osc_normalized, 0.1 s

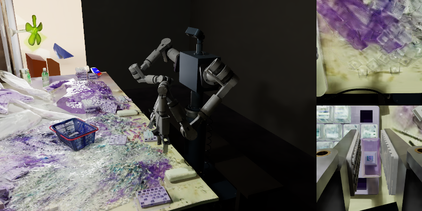R 299 16 60, 39 -8 -92, -21 -98 0, 17. L 371 427 110, -1 -1 -100, 0 -100 1, 81. Camera 848 1679 841, -32 -88 -34, -94 34 0

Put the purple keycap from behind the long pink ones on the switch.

[-0.007, 0.003, -0.006, 0.000, 0.000, 0.000, 0.63, 0.000, 0.000, 0.000, 0.000, 0.000, 0.000, -1.00]
